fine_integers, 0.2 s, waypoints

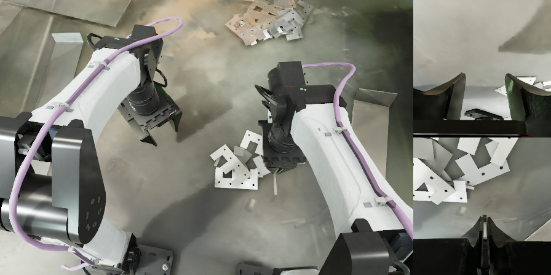R 241 -118 77, 2 -4 -100, 16 -99 4, 4. L 282 144 67, -4 -3 -100, 73 -69 0, 53. Camera 67 4 696, 33 6 -94, 17 -99 0
24078,-11808,7741,30883,2465,278,407,28160,14429,6697,28715,12361,-717,5286

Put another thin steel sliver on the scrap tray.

22148,-18233,8741,30569,1622,1273,0,29186,8517,7697,27058,14884,313,5336
